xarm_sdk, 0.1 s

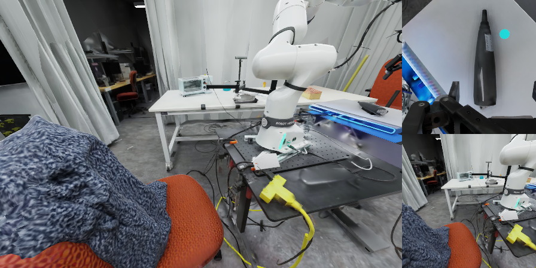R 594 7 268, 12 37 -92, 81 -57 -13, 88. Camera -416 -478 390, 14 87 -48, 98 -19 -5
arm.set_servo_cartesian([593.7, 6.5, 268.0, -172.1, -21.7, 51.9])
arm.set_gripper_position(847)

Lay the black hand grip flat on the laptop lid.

finish()
